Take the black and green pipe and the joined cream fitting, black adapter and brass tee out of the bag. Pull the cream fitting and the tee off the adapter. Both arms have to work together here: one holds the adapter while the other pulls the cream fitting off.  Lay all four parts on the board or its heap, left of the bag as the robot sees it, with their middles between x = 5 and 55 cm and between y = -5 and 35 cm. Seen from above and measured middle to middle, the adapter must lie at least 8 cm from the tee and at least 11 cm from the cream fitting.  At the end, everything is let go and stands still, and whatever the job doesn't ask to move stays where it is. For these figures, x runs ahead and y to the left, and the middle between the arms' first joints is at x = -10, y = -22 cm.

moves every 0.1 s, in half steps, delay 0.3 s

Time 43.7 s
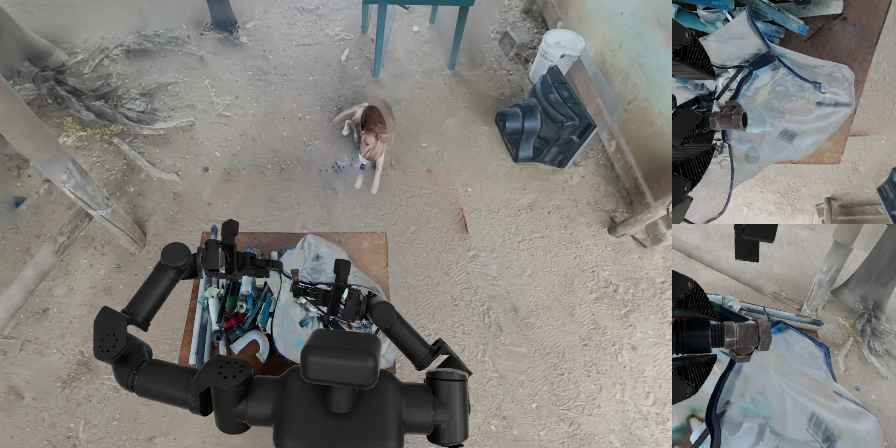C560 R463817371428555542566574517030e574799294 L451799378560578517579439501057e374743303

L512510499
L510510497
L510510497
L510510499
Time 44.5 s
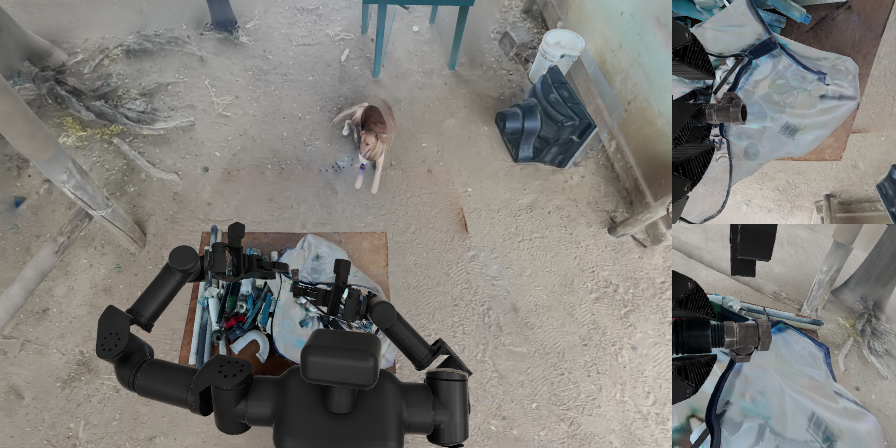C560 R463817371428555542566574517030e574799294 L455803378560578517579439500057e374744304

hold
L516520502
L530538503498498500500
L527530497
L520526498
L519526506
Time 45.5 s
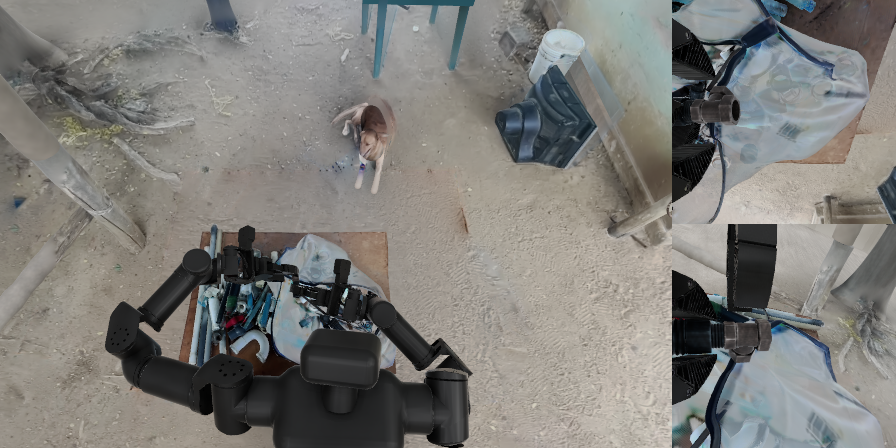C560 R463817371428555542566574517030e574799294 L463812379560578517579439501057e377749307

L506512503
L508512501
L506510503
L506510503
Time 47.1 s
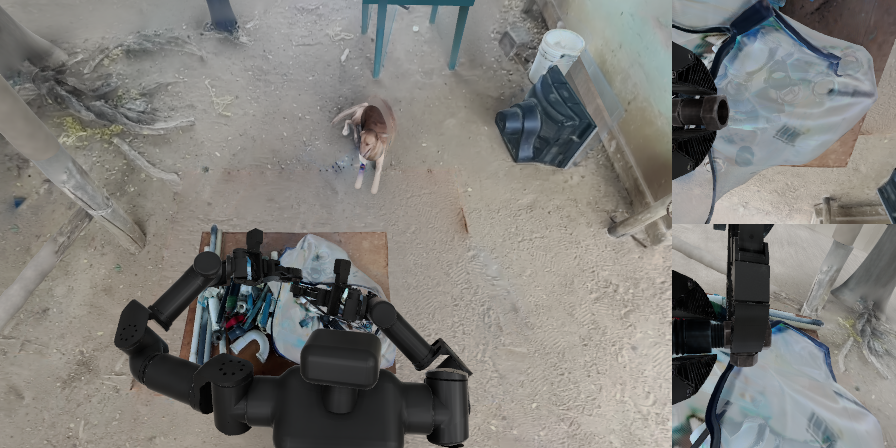C560 R463817371428555542566574517030e574799294 L466817380560578517579439502030e379753309

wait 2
L499498510
L498496522
L494496532
R498500496 L492496537
R495500493 L487494541
R493500491 L485492543502494502490
R496502496 L498490522
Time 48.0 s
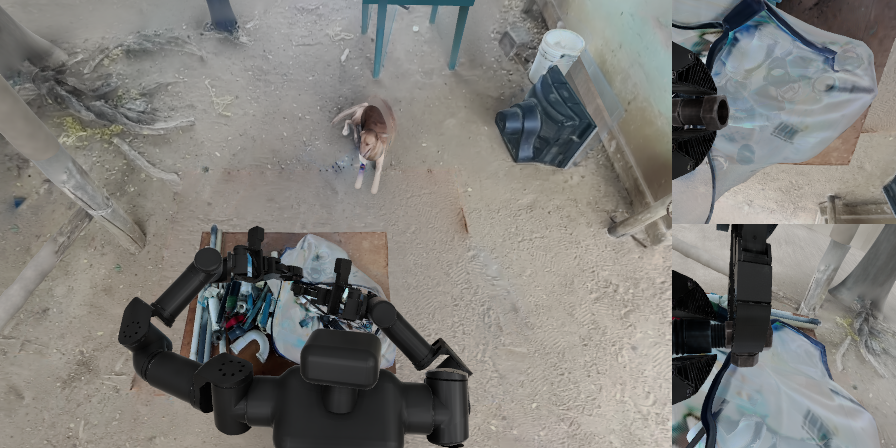C560 R464817373428555543566573516030e574799294 L467816382561578514579438501030e381754312

L494482519
L484474520
L488478517
L497490510
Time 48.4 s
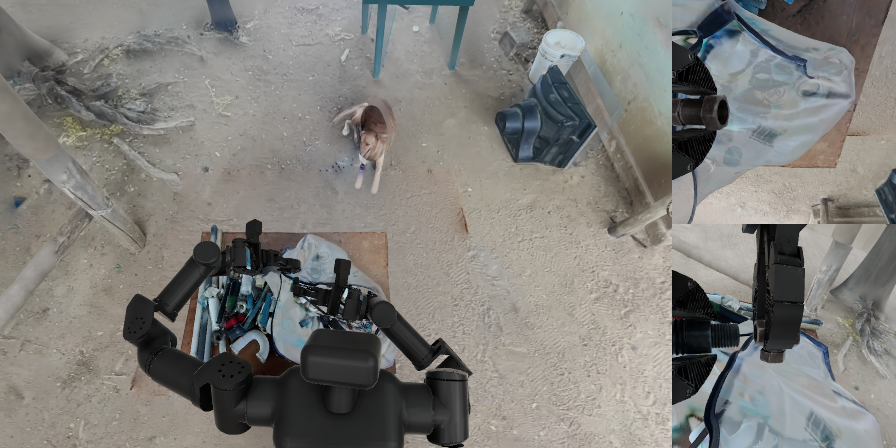C560 R463817371428555542566574517030e574799294 L464815388560579516579439502030e383754314

L502496504
L502498504
L500498502
L500496502
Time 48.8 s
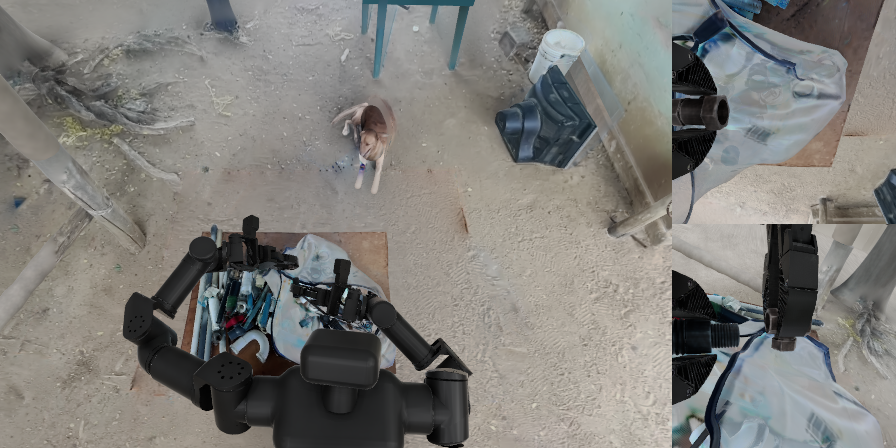C560 R463817371428555542566574517030e574799294 L463813390560579516579439502030e383753315

hold
L477500493500502504490
L451502487499502510490
L429506484498500514490
L428506480496502514490
Re515492512 L428508478496502514490
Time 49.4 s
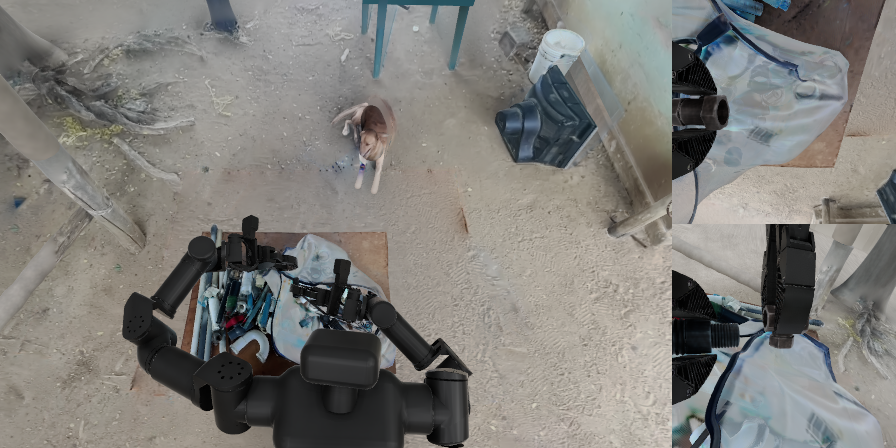C560 R463817371428555542566574517030e574799294 L458813388558580515581442502030e382752314

Re517490514 L433510472496502516490
R506500505 L434516462496502518490
R502496502 L441516455496504516490
L463512470497504510490
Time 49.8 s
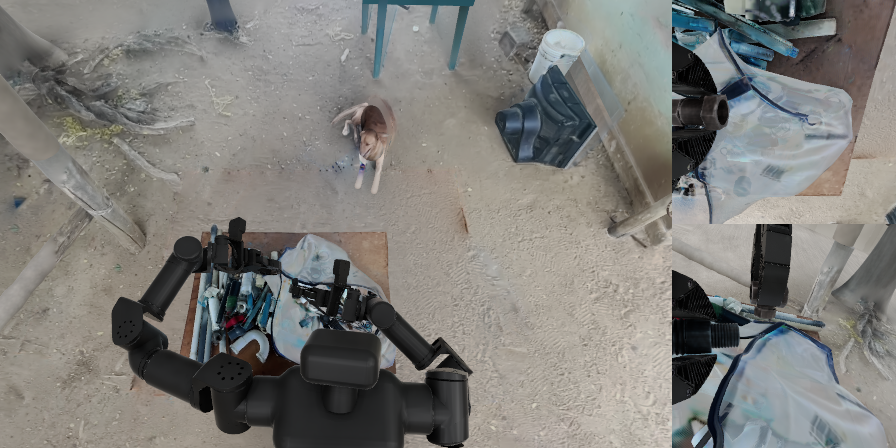C560 R462817371428555542566574517030e575799295 L444814384549586513587450502030e378748311

R494502497504496498490 L474516463497502510490
R488506497507492495490 L474524447496502514490
R485510494507492493490 L463530432496504516490
R488506497504496496490 L481518456497504510490
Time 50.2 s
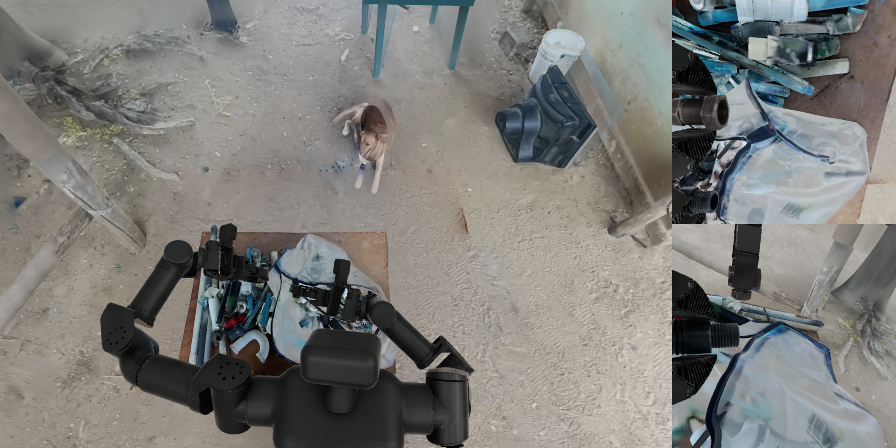C560 R462817371427554542565573518030e575798296 L436816377542590511590457501030e375745305

R479506492507490495490e503488525 L487518454497502510490
R473512491511486491490e500484534 L488524442497502512490
R471514493515484488490 L482532426494504513490
R483510494509490493490 L489522453497504508490
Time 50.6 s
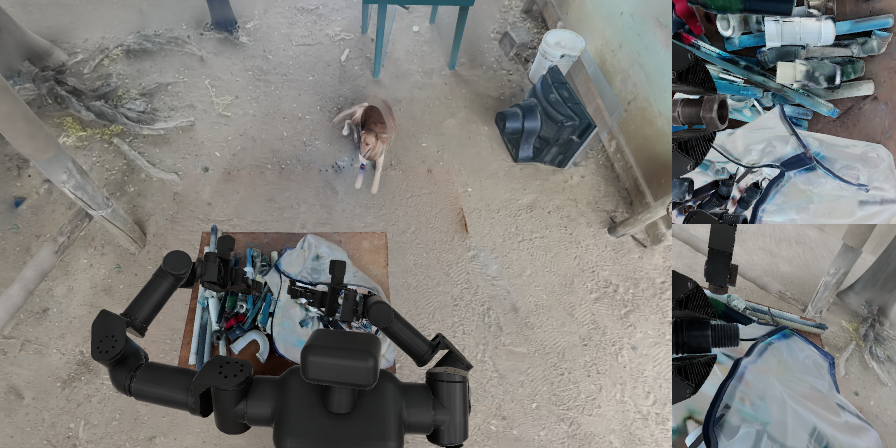C560 R459818370427555540567570525030e575797299 L431820368535593509594465500030e372741299

R477506491509488493490 L489520453497502510490
R473512491511486489490 L487524440497502512490
R465512488515482490490 L484532424494504513490
R479508492509490493490 L491520451495502509490
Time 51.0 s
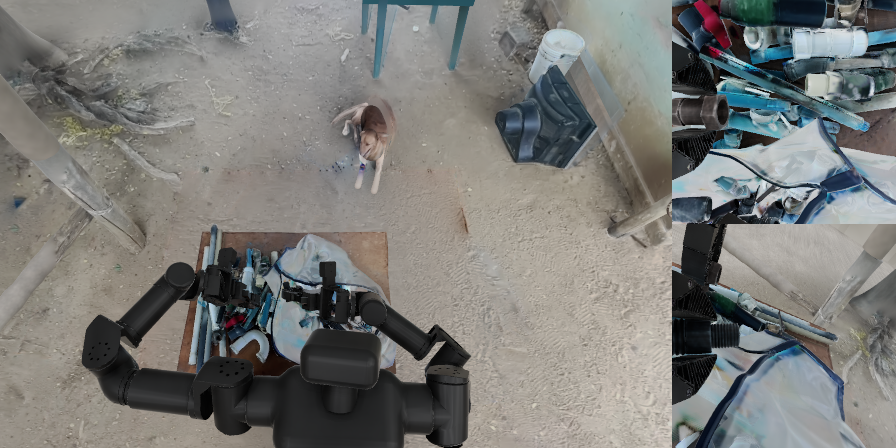C560 R455821369427557539569563536030e574795304 L428824358528596507596472499030e370737293

R481510492509490493490 L491520451497502510490
R473512491511486491490e490482533 L486524442497502512490
R465514488513482489490e486478539 L483530422494504513490
R478508496511490493490 L491520451497502508490
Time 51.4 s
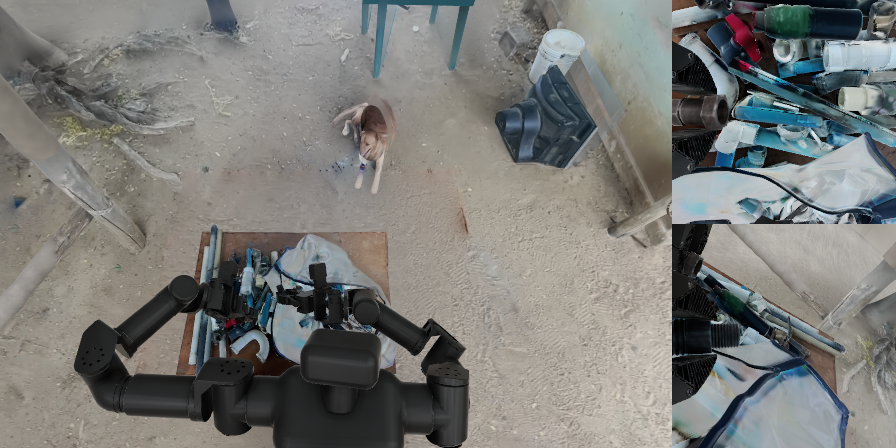C560 R450822367428558537569555547030e571793308 L426829348520598505598480498030e369733289

R479512492511488491490 L493526453495502509490
R473518489513484487490 L488536448496504514490
R471516489513482489490 L489538440495504511490
R471522491515480488490 L491538451495502508490
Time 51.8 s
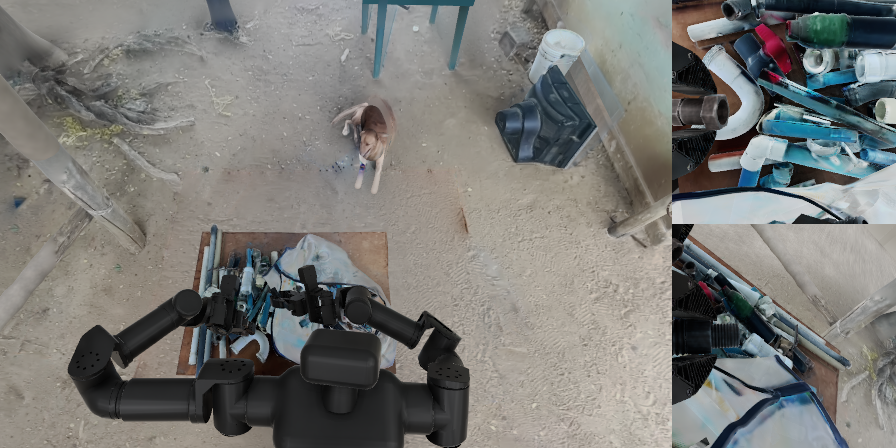C560 R445825365428560535567547558030e568790313 L423833338512599503599488497030e368730285

R471532491520478484490e478472538 L492542459497502506490
R467534488515482488490e477478530 L496550463
R473538491509490493490 L500552466
R477546491 L499554474
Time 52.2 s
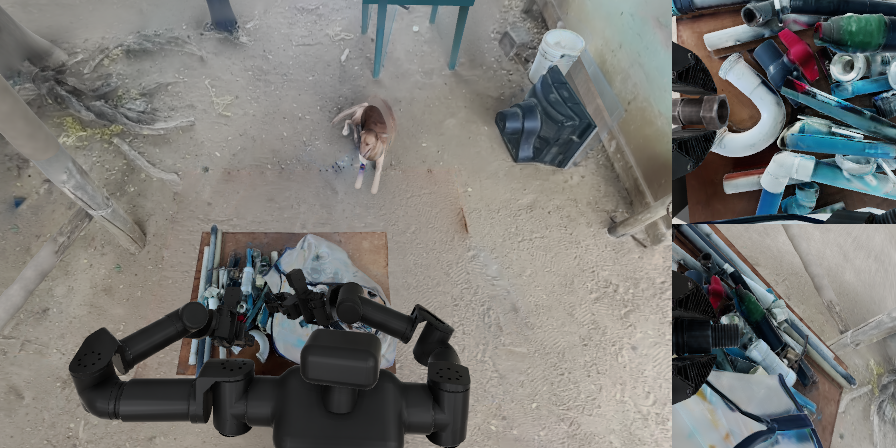C560 R438830363429563531561532573030e563788318 L420843328505600502600495494030e368731284

R479548492 L496554479
R487536492 L500536486498498500477
R492530495 L499530488498498500477
R492530497 L499530492498500500477
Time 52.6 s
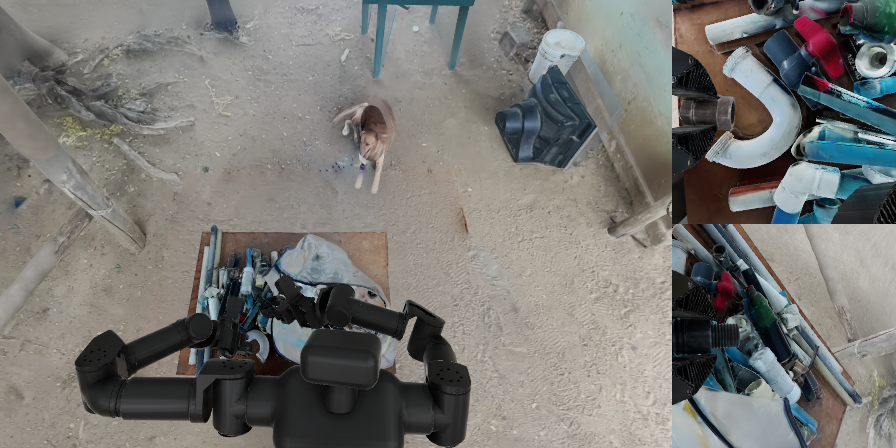C560 R434837362429563531559529576030e560787320 L420851325505600501600495494024e368734285

R494532495 L499532490
R494526495 L499526492
R496520498 L499520494
R496518496 L499516494
